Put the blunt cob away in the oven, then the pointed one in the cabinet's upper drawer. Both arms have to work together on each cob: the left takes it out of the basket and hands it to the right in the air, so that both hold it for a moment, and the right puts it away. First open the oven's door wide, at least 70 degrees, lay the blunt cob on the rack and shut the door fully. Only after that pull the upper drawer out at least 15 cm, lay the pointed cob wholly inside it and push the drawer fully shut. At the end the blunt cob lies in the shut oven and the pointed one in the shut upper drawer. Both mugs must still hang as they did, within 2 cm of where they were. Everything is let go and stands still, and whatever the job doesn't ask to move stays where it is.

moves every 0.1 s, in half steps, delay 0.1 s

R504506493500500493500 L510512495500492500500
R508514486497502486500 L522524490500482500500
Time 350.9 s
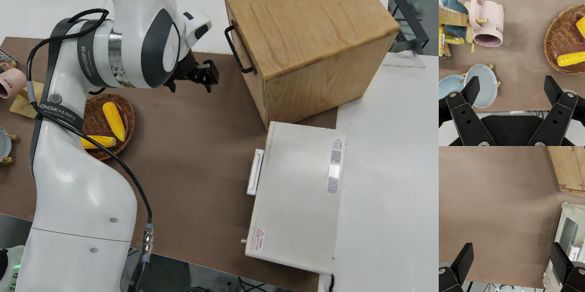C567 R453650347499600506600501490087e437603226 L275644378499600507597503475087e254602259

R517524475495502474500 L541544483498468499500
R519534465493504465500 L557558476499458497500
R511526470496504472500 L544544478501466498500
R511526462498504468492 L545546471501462498500
R517528457498504464492 L548548468503458499500
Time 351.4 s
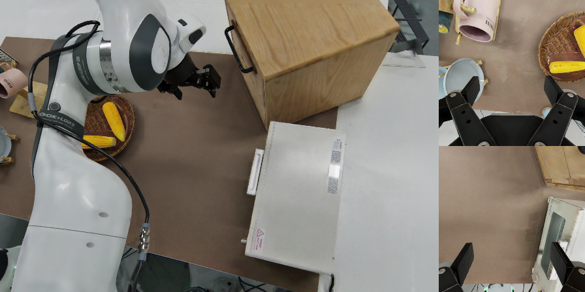C567 R456655344515599501598485490087e435603225 L283653376499600504600501494087e255602258

R517522461500504469493 L535536472503464499500
R514526457498504468500 L542542469503462499500
R521528454498504464500 L545548469503456499500
R517522461500504469500 L534538474503464499500
R516526458499502467494 L541544471503462499500
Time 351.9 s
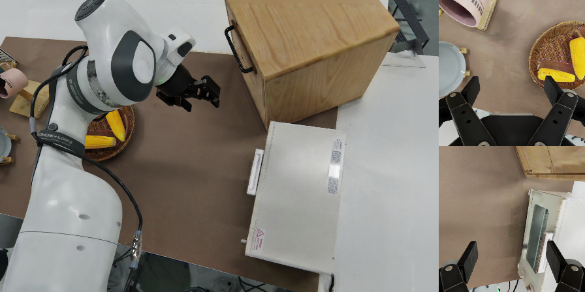C567 R459660339532595497594467489080e434602222 L291662372499600503599501515087e255602256

R520528456498502464494 L546548470503458499500
R516522463500502469494 L536538475503464499500
R518524459499502467500 L543544472503462499500
R520526456498502464500 L547548472503456499500
R517518464500502469500 L537536478503464499500
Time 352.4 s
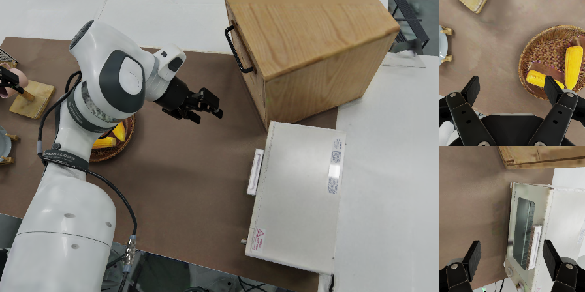C567 R463666333552585492584448489074e432601219 L300672368498600501592501539087e256602255

R516522458499502467494 L542542474503462499500
R521524454498502464494 L548548475504458498500
R518516459499502471494 L539538479504464498500
R516520454496502467500 L545544476502462497500
R521520450497504463500 L550550476502456497500
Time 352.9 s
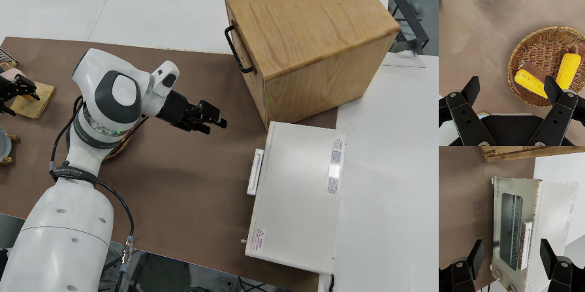C567 R466672329566574489574433490067e431601218 L307681364498600500581501559087e258602255

R516512454498504468500 L542538481502464497500
R517516452496504465494 L549546481502462497500
R521518450496504460494 L555552479500456496500
R516512458496504467494 L544540485500464496500
R517518457496504465500 L548546482499460497500
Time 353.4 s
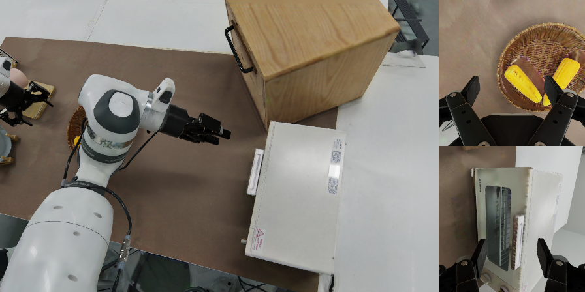C567 R470677322579559486558419491061e430601219 L315690360498600500565501576087e259602256

R520520456493504461500 L554550481500456496500
R524526453493504454494 L562558479502448497500
R525532452492504451494 L567564475502446497500
R524534453492504451491 L566564477501446498500
R521530457493504454500 L559558480501448498500
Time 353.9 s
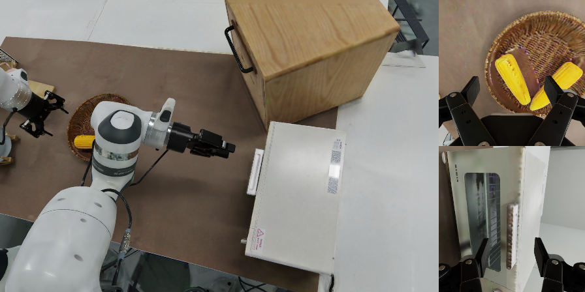C567 R474683315591537481537407494055e429602223 L326700355499600499541501591087e262603258

R517518468495502462500 L543544487503458499500
R514512473496502467500 L535536493503464499500
R511504478498502473500 L528528496504470500500
R508502479498502476500 L525524497504472500500
R506500483499500478500 L523520497504476500500
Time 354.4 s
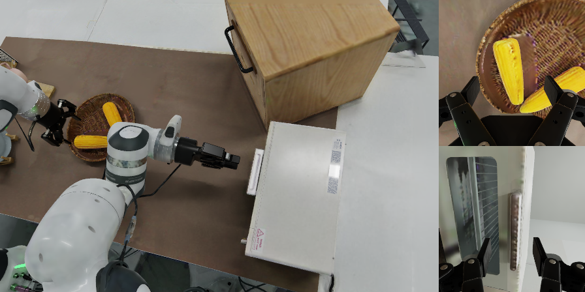C567 R477688310595520478520402497052e428604229 L333708352500600498519502598087e264604261

R504498486498500480500 L518518497504480500500
R502494489500498484500 L512510500504486500500
R502494489499498486500 L511510502503488502500
R502494489499500486500 L511510502503488502500
R501494487499500486500 L513512501505486503500
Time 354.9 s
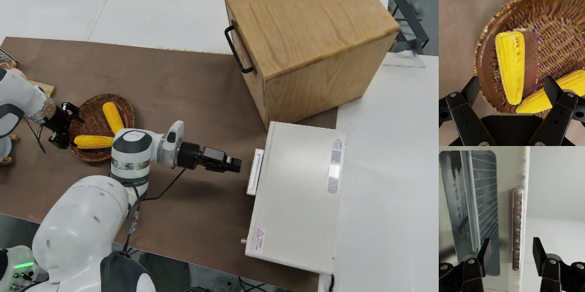C567 R478689308596514477514401498052e428605232 L335711351501600498511502599087e265605262

R503496488499500483500 L515512502506486501500
R501496491499498486500 L512510503506490501500
R500494493500498488500 L509506505504494500500
R499492495501498491500 L504502505503496502500
R498488496500498493500 L503500507
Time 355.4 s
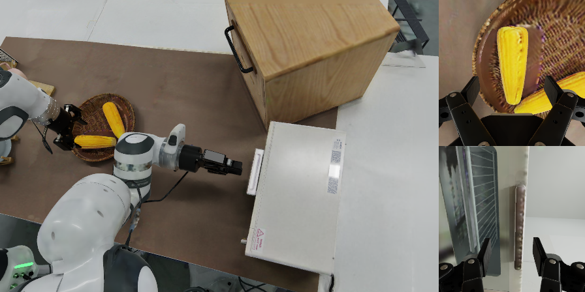C567 R479690307597510477510400499052e428606234 L336713350501600498506502600087e266605263

R498486496501498494500 L503498507
R498486496501498494500 L503498507
R498490496501498494500 L503498507
R500492496 L504498505
R500496496 L502498504
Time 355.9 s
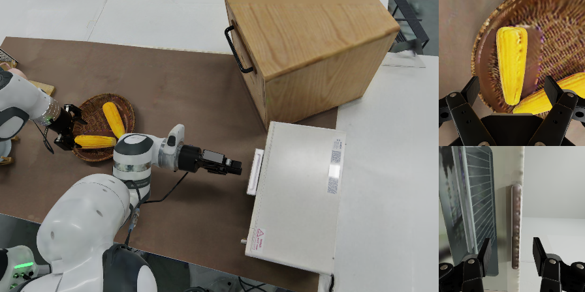C567 R478689307597507478507400499052e428606234 L337712350500600499505501600087e266605263

hold
hold
hold
hold
hold
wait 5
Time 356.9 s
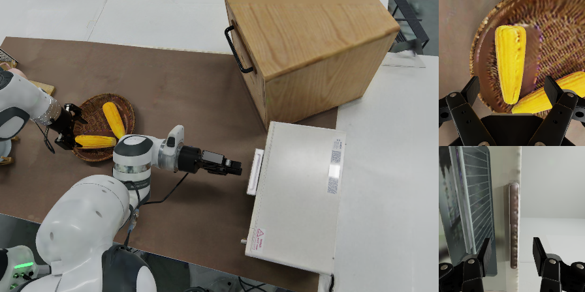C567 R478689306597506478506400498052e428606234 L337712351500600499505501600087e266605263

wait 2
R518504497
R538506495
R551508493
R559510491
R555512494
R550512495
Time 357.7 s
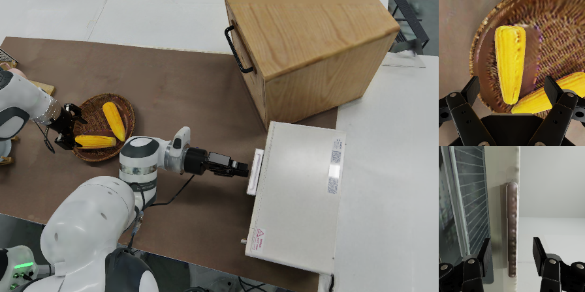C567 R485689304597504477504400499052e429606233 L337712351500600499505501600087e266605263

R536510498
R522508502
R514508504501498505460
R510508506501498505460
R510510506501498505460
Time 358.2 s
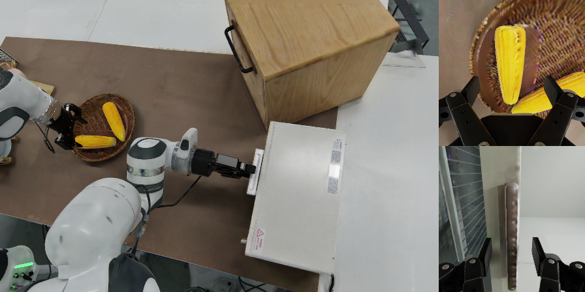C567 R488688304597505477504400499042e430605232 L337712351500600499505501600087e266605263

R510510506501498505467
R510508503500500504483
R510510503500500504485
R510510503500500504485
R510510503500500504485
R510510503
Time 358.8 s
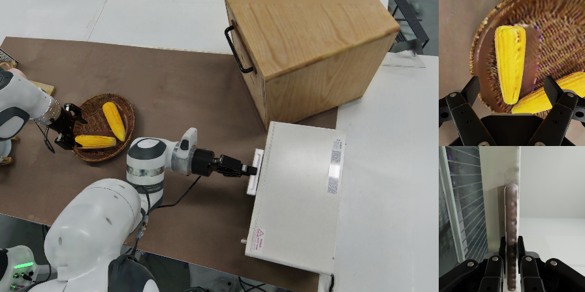C567 R488688304597505478505400499015e430605232 L337712351500600499505501600087e266605263

R510510503
R510510503
R510510503
R490514508
R474518512499500502490
R452524518498500499490
R431530521
R412538526498500496490
R395546530
R395552530
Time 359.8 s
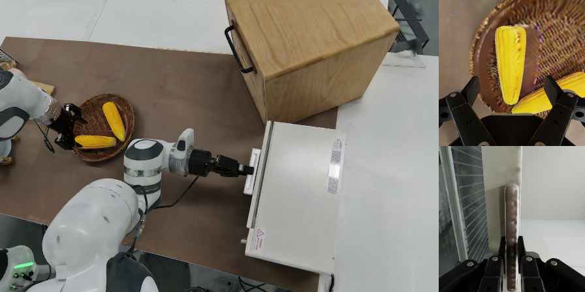C567 R483689305598503480503400500016e429606233 L337712351500600499505501600087e266605263

R401556529
R417554525502506501533
R431550521502508501532
R442548519501508503532
R453538511500508500523
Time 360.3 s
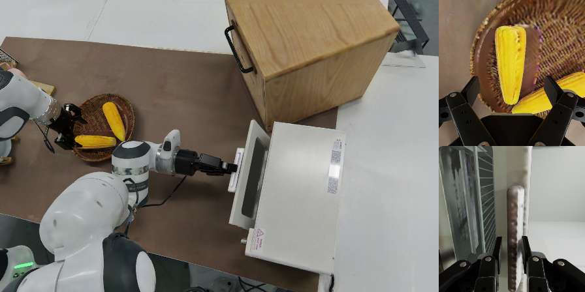C567 R473695308598504481504400500039e426609239 L337712351500600499505501600087e266605263

R459526506500508500510
R460518501502508501500
R463520499503508507509 L500520500500500500491
R469524497505508515509 L503538499500500500491
R473540495508510526522 L503558499501498498486
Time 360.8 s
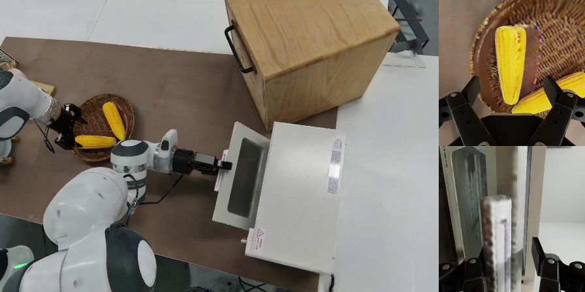C567 R471699310598507481507400500054e425610242 L337713351500600499505501600082e266605264

R475550494510510534514 L504572500503498499495
R474558493511510540524 L503578502504498498495
R469564493510508541512 L505576503
R466562491508506537515 L506570501
R462560489506506532505 L506562501
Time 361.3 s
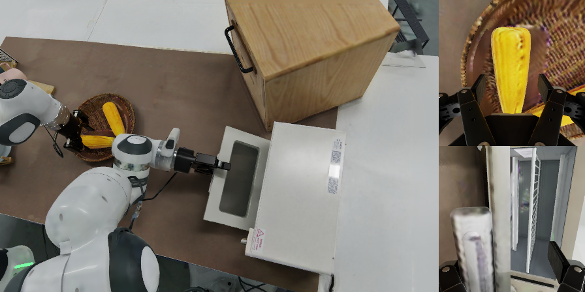C567 R468711312593531481530405493083e427609240 L336723350499600498506502600073e268607267

R466554486503506525500 L506544501
R471550482502506520500 L506528501504496498500
R460534485500506512500 L505516503505494499460
R448520489499506506500 L503512502505494499460
R434508493499506502500 L503510502505494499460
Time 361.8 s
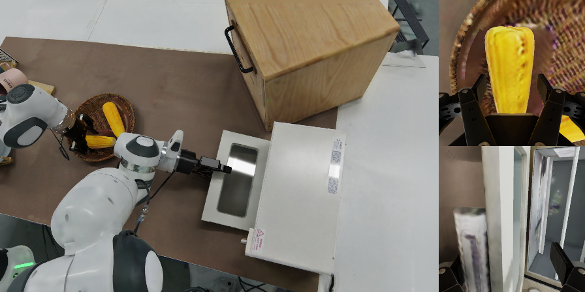C567 R465722312587546483545411491087e428609239 L337729351499600498506502600056e269608270

R425502497498506499500 L504510500504496498460
R428474499500508507500 L504510500503496499460
R437446499502508513500 L502510497503498499460
R451416496502510520500 L502510497503498499460
R461396491500508523500 L500510496
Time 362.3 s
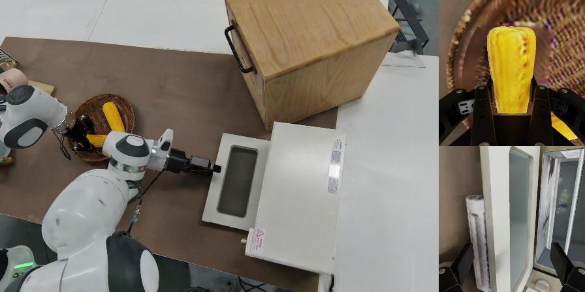C567 R456719314584552484550414488087e427607236 L337729351500600500504500600045e269608270

R468394487500506528500 L498510496
R462408493500504531500 L498484496498502499490
R457426502500504535500 L498458496497506501490
R454444507499504532500 L503430495498508499490
R453458509497504531500 L506402494498510496490
